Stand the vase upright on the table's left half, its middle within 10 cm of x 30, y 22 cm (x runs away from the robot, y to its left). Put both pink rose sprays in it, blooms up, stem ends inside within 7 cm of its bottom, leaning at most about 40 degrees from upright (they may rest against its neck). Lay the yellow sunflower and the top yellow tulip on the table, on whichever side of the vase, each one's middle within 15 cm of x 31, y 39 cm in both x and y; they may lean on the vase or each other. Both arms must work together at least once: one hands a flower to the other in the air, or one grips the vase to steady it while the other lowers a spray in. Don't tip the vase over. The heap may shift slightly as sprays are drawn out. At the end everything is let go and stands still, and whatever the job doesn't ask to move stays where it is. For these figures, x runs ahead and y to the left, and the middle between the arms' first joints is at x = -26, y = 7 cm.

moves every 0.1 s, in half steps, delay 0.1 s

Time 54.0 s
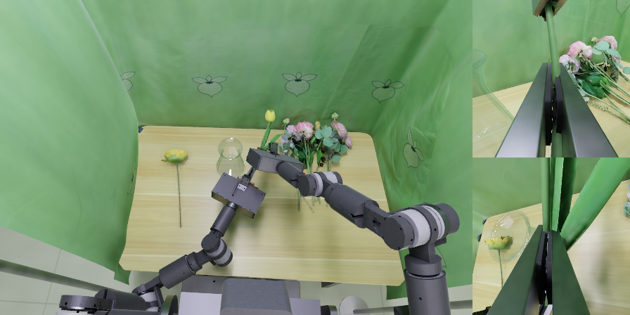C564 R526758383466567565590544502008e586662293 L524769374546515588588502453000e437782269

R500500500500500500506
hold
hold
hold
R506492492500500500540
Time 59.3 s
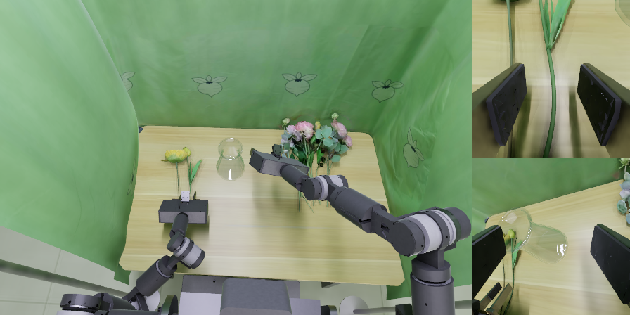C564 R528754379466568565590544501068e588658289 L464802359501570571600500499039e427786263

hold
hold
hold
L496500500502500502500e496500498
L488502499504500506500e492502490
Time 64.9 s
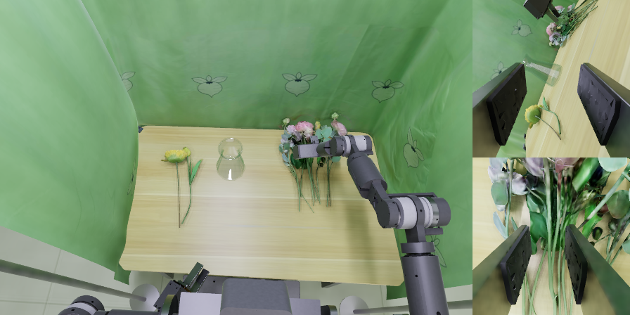C564 R575787396496592539600501509025e595684308 L482780291552507585534590472039e377766212

R499526510
R500522508
R498522508
R498526508
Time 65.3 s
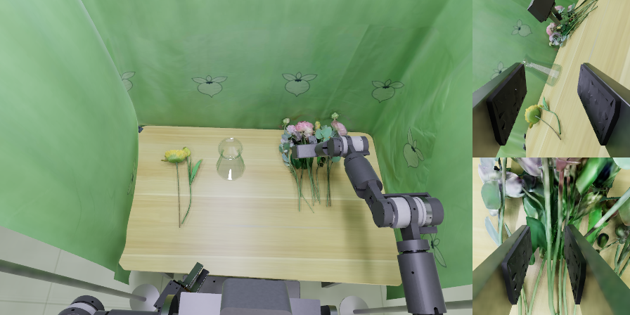C564 R575791399496592540600501509025e594690310 L482780291552507585534590472039e377766212

R498526508
R498522508
R500512504500500500476
R500504500500500500476
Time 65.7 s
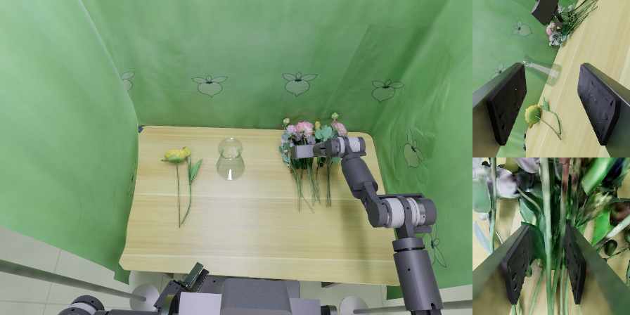C564 R575796400496592539600501509014e594695311 L482780291552507585534590472039e377766212

hold
hold
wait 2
R500488496
R500478492
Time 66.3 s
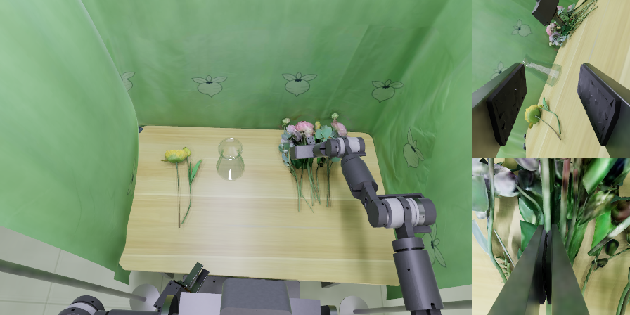C564 R575796400496592539600501509000e594695311 L482780291552507585534590472039e377766212

R500472494
R500472494
R500474492
R500474492
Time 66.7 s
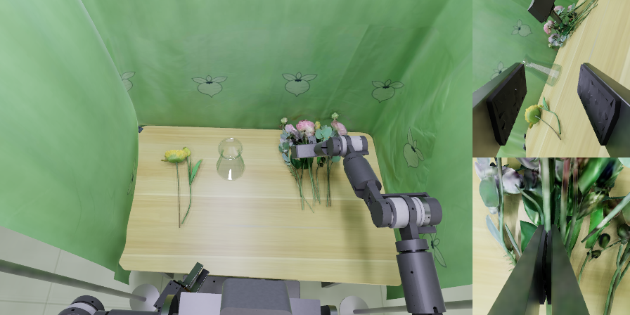C564 R575791398496592539600501509000e594689310 L482780291552507585534590472039e377766212

R500472492
R500472494
R500484496
hold
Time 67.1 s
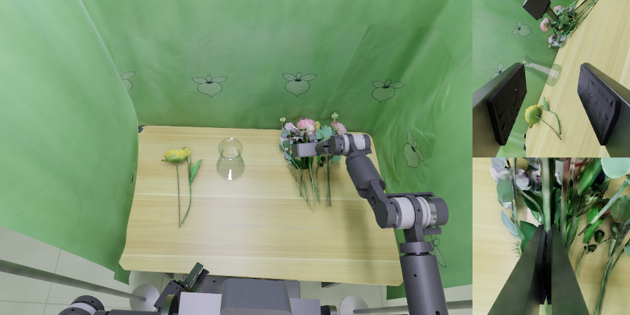C564 R574785397495592539600501509000e594684308 L482780291552507585534590472039e377766212

hold
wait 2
R494496504502498500500e498498500
R479478517510492497500e494490496
R456454532522484495500e489478489
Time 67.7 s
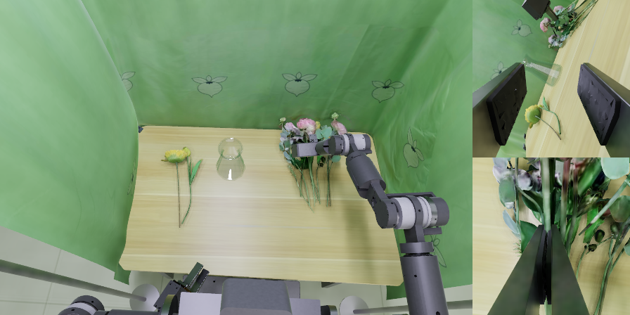C564 R573784397495591541599501510000e594683307 L482780291552507585534590472039e377766212

R428428542532478496500e485466483
R402404545540472498500e481460479
R372382539546464498500e479456473
R345362522552458499500e478454469
